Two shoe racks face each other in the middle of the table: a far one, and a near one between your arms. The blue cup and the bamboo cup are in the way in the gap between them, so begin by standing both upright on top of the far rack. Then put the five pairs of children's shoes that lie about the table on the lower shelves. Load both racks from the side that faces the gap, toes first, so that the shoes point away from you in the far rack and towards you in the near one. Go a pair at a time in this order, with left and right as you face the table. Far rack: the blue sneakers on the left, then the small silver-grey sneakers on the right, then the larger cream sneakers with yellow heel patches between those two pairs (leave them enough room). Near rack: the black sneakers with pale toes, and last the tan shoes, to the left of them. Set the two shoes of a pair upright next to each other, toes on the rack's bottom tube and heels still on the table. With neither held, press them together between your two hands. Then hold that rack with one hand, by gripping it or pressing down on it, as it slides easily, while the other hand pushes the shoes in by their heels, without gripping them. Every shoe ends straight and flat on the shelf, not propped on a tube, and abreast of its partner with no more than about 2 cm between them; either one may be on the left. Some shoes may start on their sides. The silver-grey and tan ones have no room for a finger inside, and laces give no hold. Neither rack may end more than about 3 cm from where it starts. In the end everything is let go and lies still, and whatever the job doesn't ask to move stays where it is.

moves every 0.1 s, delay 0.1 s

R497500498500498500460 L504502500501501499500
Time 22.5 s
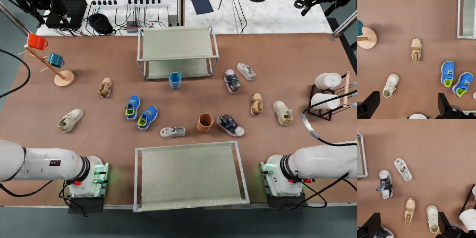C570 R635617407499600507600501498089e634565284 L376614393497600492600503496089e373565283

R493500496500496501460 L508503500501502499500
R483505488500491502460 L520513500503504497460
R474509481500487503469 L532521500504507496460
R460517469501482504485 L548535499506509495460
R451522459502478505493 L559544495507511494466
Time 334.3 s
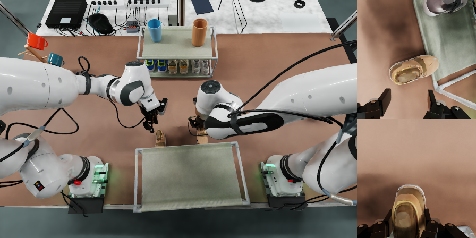C570 R528711316502599488600499504048e609569282 L464701313510589456485458411060e389566278

R500490502 L487486498490458516500
R496481511 L487487496490457516500
R493474519 L488488494490457516500
R483477532498500499490 L489488492489457516460
R472483543497500499490 L491488491489457515460
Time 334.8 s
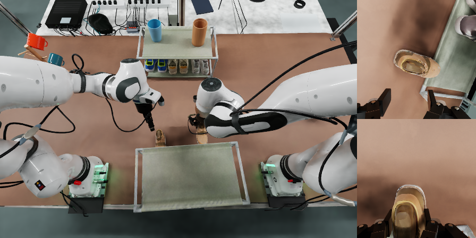C570 R526705319501599489600500503048e609569282 L459700314511588454549455426060e387565277

R459501540496499498490 L491489491488456515460
R449519533495498498490 L491490491488456516460
R438539511494497497490 L491490491488457516471
R430552492494498497490 L491491490487457516480
R430555471495499497490 L492491489487457516491
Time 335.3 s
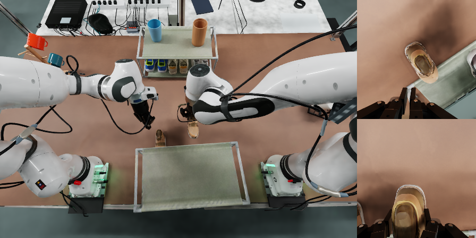C570 R513703326499599487600501503048e603573288 L456700313514587452587467464005e386565277

R432553459496499497490 L492492489487457516500
R442545458497499498490 L492492489487457516500
R452538461 L492492488487457516500
R466531473 L492493488487457517500
R475527483 L492493488487457517500
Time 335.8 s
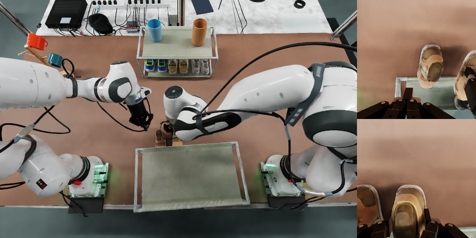C570 R493718308501598483600500503048e587584293 L453701310517585449598492519000e384564276

R485527494 L493494487487458517500
R490528501 L493495487487458517500
R493528505 L493496487487458517500
R494527506 L494497488487458517500
R494522507 L494498488487458518500
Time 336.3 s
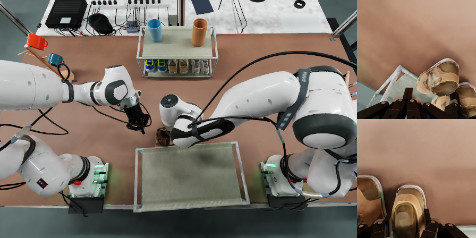C570 R489723303501598482600500503048e583587293 L449703306519582446573524564000e383564275

R494518507 L494498488487458518500
R494515507 L495499488487458518500
R494514507 L495499487487458519500
R494514507 L495500486486458519500
R495513506 L496500486486459519500
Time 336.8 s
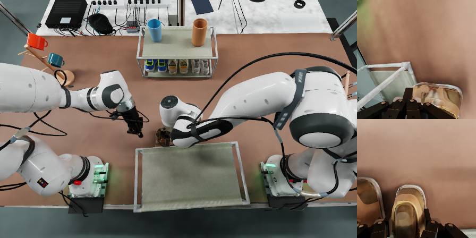C570 R489725303501598482600500503048e582589294 L446706302523580444522552583000e382564275

R496511504 L497501486486459519500
R497506503 L497502485486459520500
R497506503 L499501486487463518500
R497506503 L499501487488466516500
R497506503 L502500490492474510500
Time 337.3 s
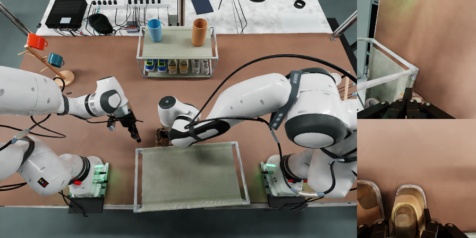C570 R489726304502598482600498503048e581590294 L443710296526577442466564569000e382564275

R498506503 L503500493495482506500
R498506503 L504498496497488501500
R498506503 L505496498499492499500
R498506503 L505495500500494497500
R498506503 L505494500500495497500
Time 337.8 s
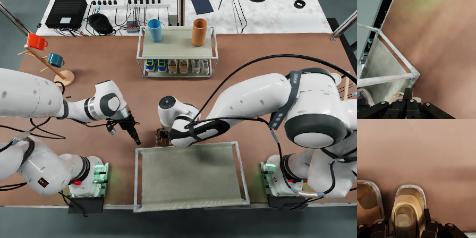C570 R489726304503598482600498503048e581590294 L443712294527577442449563559000e382564275

R498506503 L505494500500496497500
R498506503 L505494500500496496500
R498506503 L504494500500497497500
R498506503 L502495500501499497500
R498506503 L500496500
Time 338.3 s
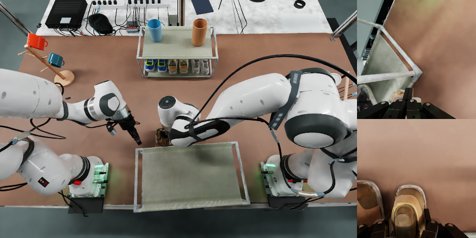C570 R489726304503598482600498503048e581590294 L444711294530576443447564556000e382564274

R498506503 L500497500
R498506503
R498506503
R498506503
R498506503
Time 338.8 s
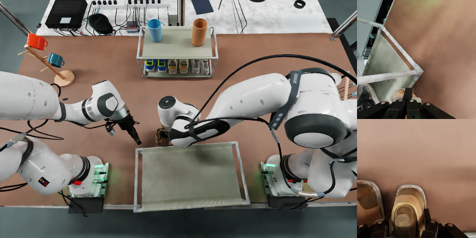C570 R489726304503598482600498503048e581590294 L444710294532576444448564557000e381563272

R498506503
R498506503500500500514 L501500500500502498500
R498506503500500500511 L502499499501505496500
R498506503500500500511 L506503499505512489500
R498506502500500500505 L510508498508518484500
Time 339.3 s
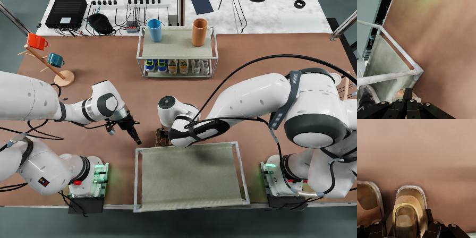C570 R488727304503598483600498503057e580591294 L444710294532576444453565560000e381563273

R500497501 L514517497511525478500
R501487500 L516527496514530475500
R502468502 L518537495515533474500
R503453504 L520544495516534474500
R509440502498503502500 L522545496515531477500
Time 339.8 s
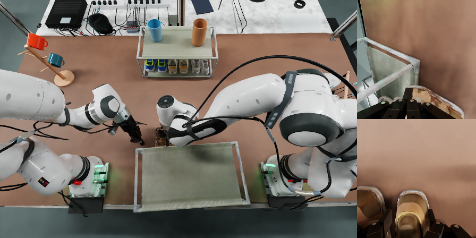C570 R486727306502598483600498503059e580592295 L449713293539574446498560580000e384564276

R516432498497506504500 L524543498513528480500
R533441487492513508500 L521537500509521486500
R550454475489518511500 L518530501506515491500
R562479467486522513460 L514522502503509496500
R569499465486524514460 L510516502501505499500
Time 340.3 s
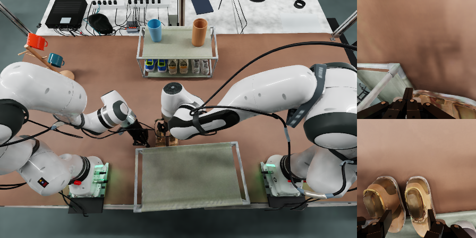C570 R487709304486595473598510484058e590582292 L454724292541573446535542583000e394569286

R564520466486523512460 L508512501
R557533469488521511460 L506510500
R539540476490516508475 L505510500
R522542481492513506484 L505510499
R508534488495508503500 L505510500
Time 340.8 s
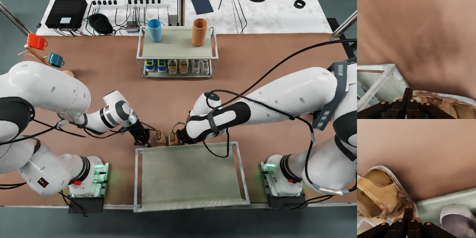C570 R501721293464586464588518456000e597578293 L455725292541573445537541583000e396570288

R500527492497504502500 L503508500
R499515496498502502500e496512518 L502506501
R499504498e501505511 L500502502
R501498498 L499499502
R504495499 L499497502
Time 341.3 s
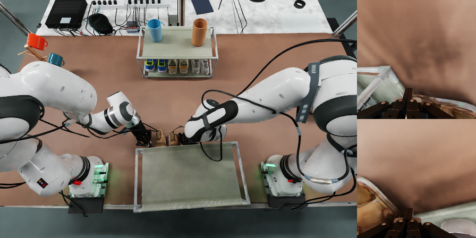C570 R500729292463585463586517452000e593583299 L456728292539573444537543582000e399572291

R506495498 L499496500
R506495498 L499496499
R507497498 L499496499
R509498498 L499496499
R509499498 L499496499
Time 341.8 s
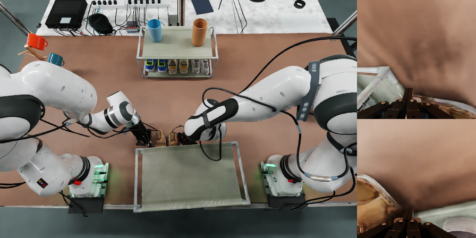C570 R500728292461584462586518452000e594583300 L456728292539573445537543583000e399572291

R507499499 L499496499
R504497499 L499496499
R502496500 L499496499
R501496501 L499497499
R501496501 L499497498
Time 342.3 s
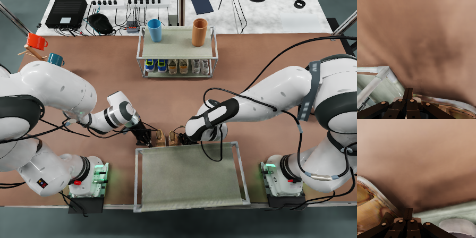C570 R501728291461584463586518452000e594583300 L456728292539574445537542583000e399572291

R501497500 L498498498
L497499498
L497500498
L498500499
R499501498
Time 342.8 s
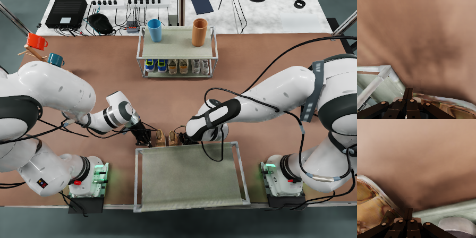C570 R502727292461585463586519452000e595582299 L456727292540573445537542583000e398571290

R499501498
R499501499
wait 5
R497501500 L503500501
R495501500 L505500501
R491501501 L509500501
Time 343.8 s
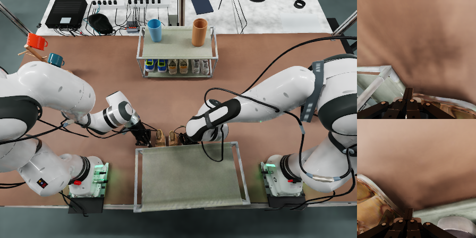C570 R502727291461584463586518452000e595582299 L456727292540573445537542583000e398571290

R487501501 L513500502
R484501503 L517500503
R482502503 L520501504
R482504503 L521501504
R482505503 L521503503
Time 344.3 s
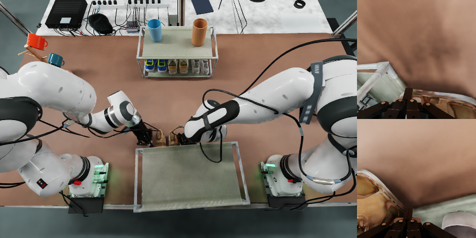C570 R498726290461584463585519451000e594582298 L459726293540574445539541583000e398571289

R483507503 L520504502
R485508504 L518505502
R486509504 L515506501
R488509504 L514507501
R489510504 L513507501
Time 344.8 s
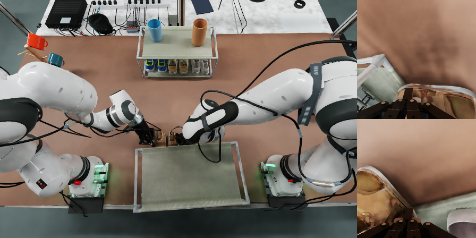C570 R496725290461584463586518452000e593582297 L461725293540574445539540583000e399571289

R489510504 L513507501
R489510504 L513507501
R490510503 L513507501
R492509503 L511508500
R494507502 L509509501
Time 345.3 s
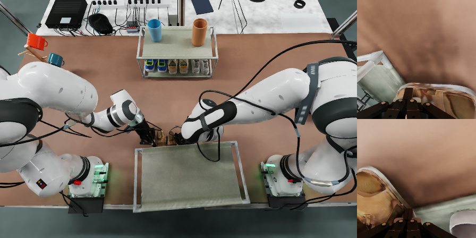C570 R495726291462584462586518453000e592583298 L462725293540573445538541583000e399571289

R494507502 L509509501
R494507502 L509509501
R494507502 L509509501
R495507502 L509509501
R495507502 L509509501
R494507502 L509509501
R495507502 L509509501
R495507502 L509509501
R494507502 L509509501
R494507502 L509509501
R495507502 L509509501
R495507502 L509509501
R495507502 L509509501
R495507502 L509509501
R495507502 L509509501
R495507502 L509509501
R494507502 L509509501
R495507502 L509509501
R500506502 L504508500
R505505503 L498507500
R513502505 L490505502500500501500
R520498506 L482503503500501500500
R522484513501500499500 L478501512503507496516
R523469517502498498500 L474499520506513493516
R519448520505495497500 L473497527510523487516
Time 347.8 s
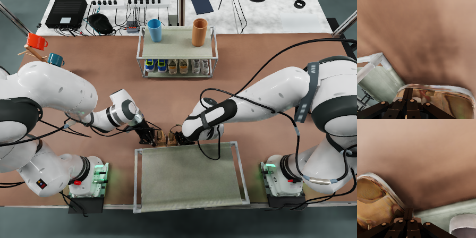C570 R496726293462584462586517452000e593582298 L461725294540574445540539583006e399571289

R515430523508493495500 L476495531512530482500
R508418520512491494500 L482494531513535478500
R503414515514490494500 L486496529514538476500
R497416505516488495500 L490499525514539476500
R493420498516487496500 L492503523513540476500
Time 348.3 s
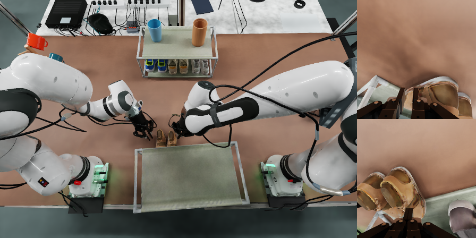C570 R495704302470590468591517463000e601574289 L456723304536575444575513565016e396572292

R489427488517486497500 L494506521512540476500
R486432481517485498500 L496508521512540476500
R484442468518485500500 L498509521511541476500
R483450458518484501500 L499509521510541476500
R486469445517485502500 L501508520510541476500
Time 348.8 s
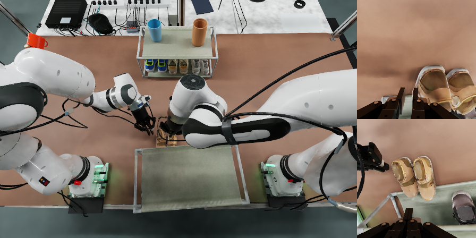C570 R485679296476596484597522486000e606569277 L457722311531575441595477520016e397574296

R490485438515486502500 L503508520509541476500
R497503444512489502500 L504508519508541475500
R502516452510492502500 L505507519507541475500
R507521469506496501500 L506507519507542475500
R509522481504498501500 L507508519506542475500
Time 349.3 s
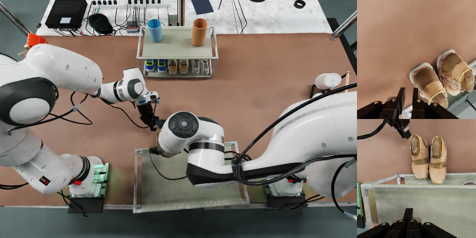C570 R479676273475597497597525505000e606568272 L461722317522575437577447465016e400578301

R508515493 L509507518505542475500e504521529
R507508499 L509507518504542475500e503522529
R507503500 L510507518503541474500
R508501500 L511507519501541474500
R508500501 L512507519500542474500
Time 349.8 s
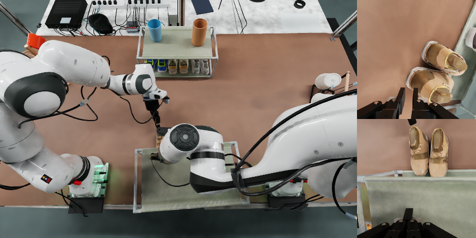C570 R479680271474597497596526506000e605569272 L467722322513574434530434431016e403583307

R508500500 L513508518500542474500
R508499501 L515508518499542474500
R507498502 L515508517498541474500
R506496503 L515508515496541474500
R504495503 L515508515495541474500
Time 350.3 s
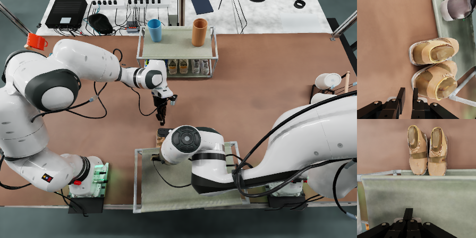C570 R480681270474597497596526507000e605568272 L473722325502573431476434429016e406590313

R503496502 L516508513493541473500
R502498500 L517509512492541473500
L517510507491540473500
L517511503490539473500
L513513496490535476500
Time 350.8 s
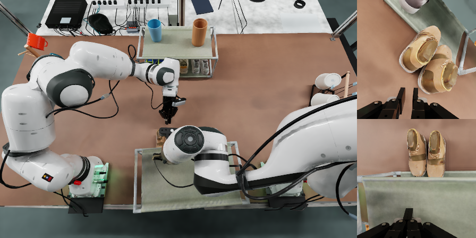C570 R481680271474597499596526507000e607568270 L482722326488569428422449463016e411600320

L510514491490530478500
L504514491492522484500
L500512493494516488500
L496509499497510493500
L494507504498507495500
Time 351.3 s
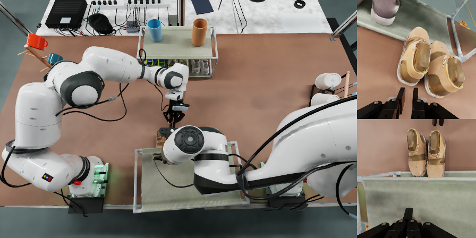C570 R481680271474597499596526507000e607568270 L486725320483565426408463488016e414607322

L493505507499505497500
L493505508499504498500
L493505507499504498500
L493505507499504498500
L494505506499502498500
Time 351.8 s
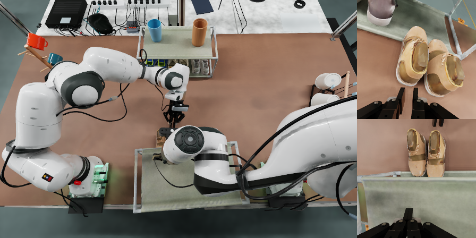C570 R481680271474597499596526507000e607568270 L485725321481566427407465492016e414608323

L497504504
L499503502
L500501500
hold
hold
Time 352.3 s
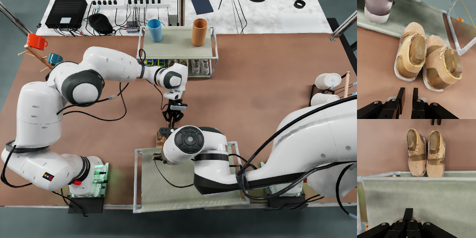C570 R481680271474597499596526507000e607568270 L485726322482565426406466493016e413610324

R498501500
R498500500
R498500500
R498500500
R498500500
R498505500
R498509500
R498513500
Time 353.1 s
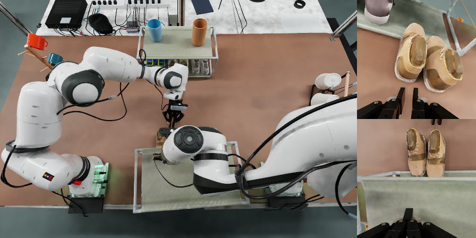C570 R481681271475597498597525506000e606568271 L485726322482565426406466493016e413610324

R497516500499500500500
R497514501
R496512502
R496510503 L499502497
R498511502 L499504494
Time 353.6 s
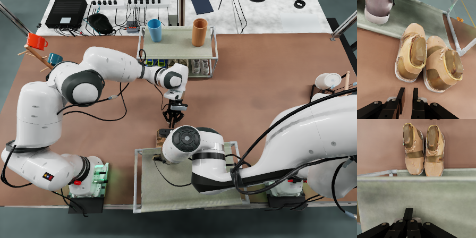C570 R481684270476597496597524506000e604569272 L485726322482565426406466493016e413610324

R498513503 L499507489
R499515504 L499511485
R499515505 L500511481
R500516506 L500510479
R500516506 L501506478
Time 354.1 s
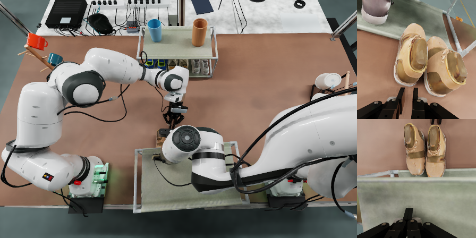C570 R480684271475597496597525505000e604569273 L485728318481565426406466495016e414609324

R501516505 L501502477500498501500
R501516505 L501498476500497501500
R501516505 L502495474499496500500
R501516505 L502495471499496500500
R501516505 L502495469498496500500
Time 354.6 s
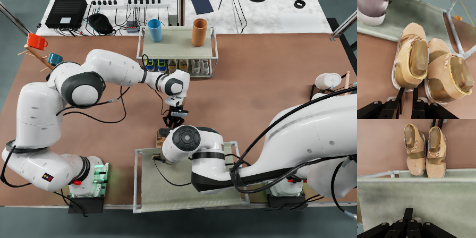C570 R480684271475597496597526505000e604569273 L485729313480565427406466495016e414608323

R501516505 L502495474498496500500
R501516505 L502495479498496500500
R501516505 L502495483498495500500
R501516505 L503495486498495500500
R501516505 L503495486498495500500
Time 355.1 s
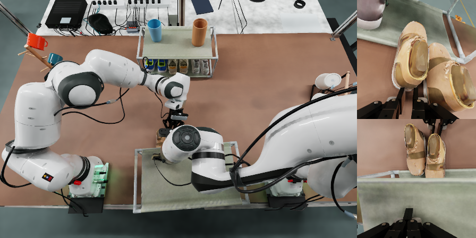C570 R480684271475597496597526505000e604569273 L484729310479565427406465496016e414607322

R501516505 L503495486497495500500
R501516505 L502496489498496500500
R502516505 L502497493
R502516505 L501497497
R502516505 L501498499
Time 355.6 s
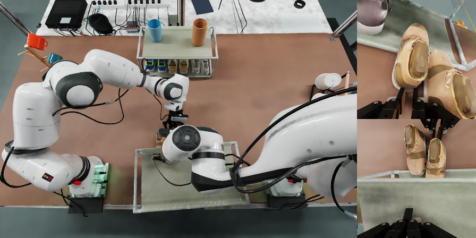C570 R480684271475597496597526505000e604569273 L485728307482564425407465493016e414605321

R502516505
R502516505
R502516505
R502516505
R502516505
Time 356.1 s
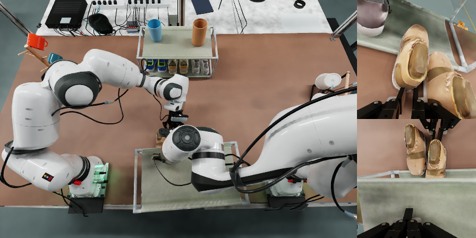C570 R480684271475597496597526505000e604569273 L485728306482564425407465492016e413604321

R502516505
R502516505
R502516505
R502516505
R502516505 L500500498
R502516505 L499500494
R502516505 L499496490
R502516505 L498492486499500500500
R502516505 L498490482
R502516505 L497489480
R502516505 L496492478499499500500
R502516505 L495496477
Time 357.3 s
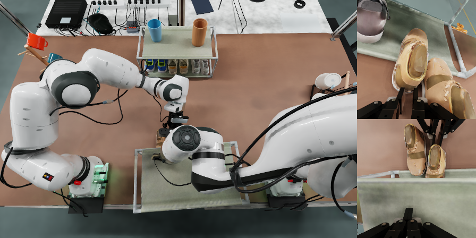C570 R480684271474597496597526505000e604569273 L486726303482563424406465493016e413603321

R502516505 L495500477
R502516505 L496502477
R502516505 L497501479499500500500
R502516505 L498499480
R502516505 L498499486
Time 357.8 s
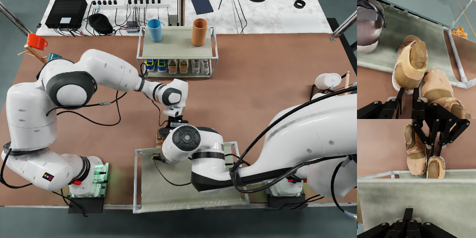C570 R480684271474597496596526505000e604569273 L485725295483561423406465493016e412601319

R502516505 L498500492
R502516505 L498500496
R502516504 L498500497
R502516504 L498499498
R502516504 L499499498
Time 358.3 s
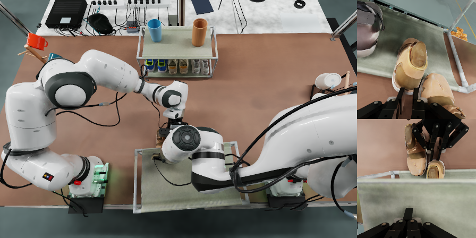C570 R480684271474597496596526505000e604569273 L485725293483561423406465493016e412600319

R502516504
R502516504
R502516504
R502516504
R502516504
R502516504
R502516504
R502516504 L499500498500500501500
R502516504 L498500495500500502500
R502516504 L496500489499499503500
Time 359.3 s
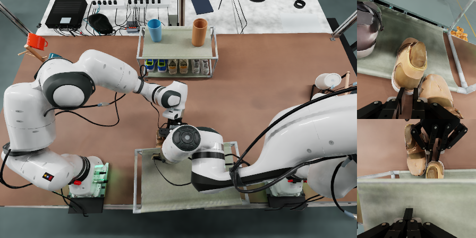C570 R480684271474597496596526505000e604569273 L484725293483562423407465493016e412599318

R502516504 L495500484499500504500
R502516504 L495500480498500505500
R502516504 L495500479499500506500
R502516504 L496500479499500506500
R502516504 L496500478498500506500
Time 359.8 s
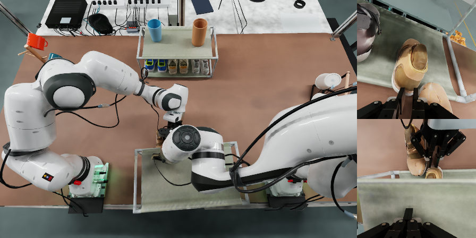C570 R480684271474597496596526505000e604569273 L484725287481559422409460492016e413599317

R502516504 L497499479498500505500
R502516504 L498499479498500504500
R503516504 L499499481499501503500
R503516503 L500500483
R503516503 L500500489
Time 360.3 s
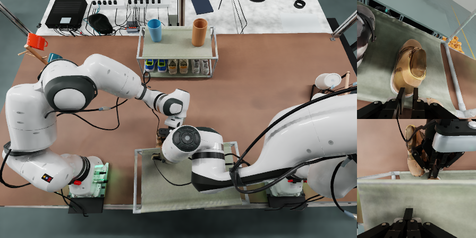C570 R480684271474597497596526505000e603569273 L483724280479557421410456493016e415599316

R503516503 L500501494
R503516503 L500501497
R503516503 L499501498
R503516503 L499499502
R503516503 L499496507
R503516503 L498494517
R503516503 L497492526
R503516503 L496493544
R503516503 L495494559
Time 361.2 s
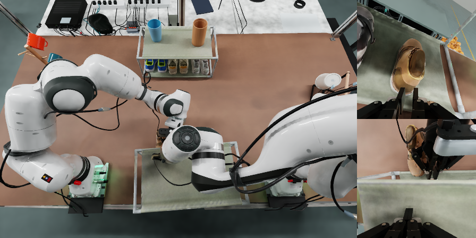C570 R480685271474597497596526506000e603569273 L483723281478557421411456492016e414599316

R503516503 L494497572
R503516503 L492500578
R503516503 L492504575499503498500
R503516503 L494509569498504498500
R503516503 L491515564498504492500
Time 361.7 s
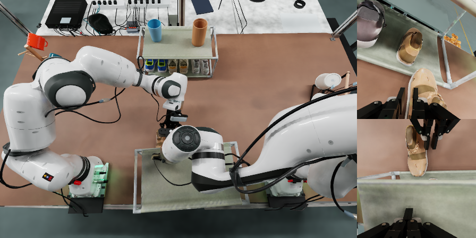C570 R480685271474597497596526506000e603569273 L481718306481558421411456489016e410600320

R503516503 L487519561499505487500
R503516503 L476523553502505478500
R503516503 L467524545504505471500
R503516503 L463523530507505470500
R503516503 L460517513509505472500
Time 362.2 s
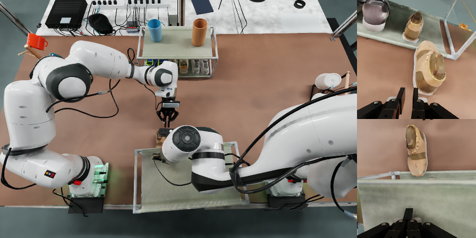C570 R480685271474597497596526506000e603569273 L477723323494563422403477489016e405602325

R503516503 L466509500509504481500e460471495
R503516503 L474502493508504488500e471474491
R503516503 L484498493505503493500
R503516503 L490498497504504496500
R503516503 L494499501502503497500
